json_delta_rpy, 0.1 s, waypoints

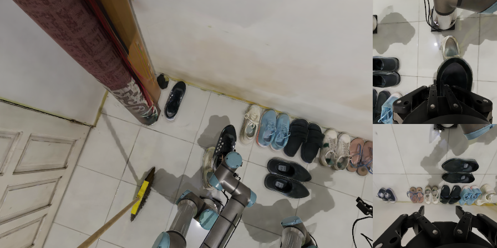R 373 -360 423, 49 -1 -87, -1 100 -2, 88. L 353 283 213, 0 -14 -99, -3 99 -14, 13. Camera 303 536 1481, 14 5 -99, 32 -95 0

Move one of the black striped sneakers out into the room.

{"left": {"position": {"x": -67.9, "y": -87.4, "z": -5.8}, "rotation": {"roll": 0.1, "pitch": -0.3, "yaw": -1.1}, "grip": 0.00}}
